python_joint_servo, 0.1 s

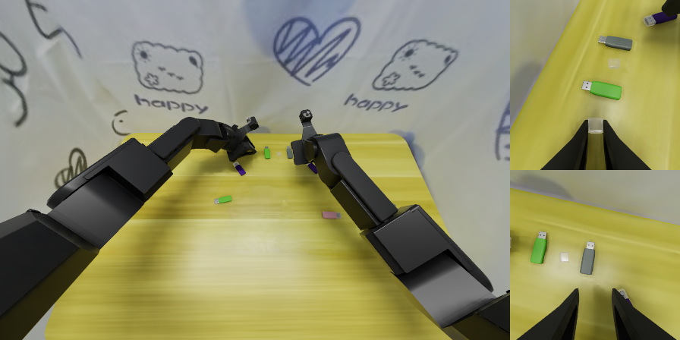R joints -19 14 34 -86 -20 -18 63, 590 -109 68, 52 14 -84, 25 -97 0, 33. L joints 39 -15 -45 49 20 -47 -22, 621 42 31, 23 -66 -72, -95 -32 0, 15. Torso joints 40. Base. Camera 218 24 593, 50 1 -87, 2 -100 0
right.servo_j([-0.333, 0.237, 0.600, -1.506, -0.352, -0.308, 1.095])
right.gripper.move(0.033)
left.servo_j([0.675, -0.264, -0.788, 0.861, 0.343, -0.826, -0.389])
left.gripper.move(0.015)
torso.move(0.040)
base.move(0.000, 0.000, 0.000)

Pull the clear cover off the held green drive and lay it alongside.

right.servo_j([-0.309, 0.322, 0.573, -1.542, -0.391, -0.267, 1.092])
left.servo_j([0.676, -0.259, -0.799, 0.831, 0.326, -0.823, -0.363])
left.gripper.move(0.000)
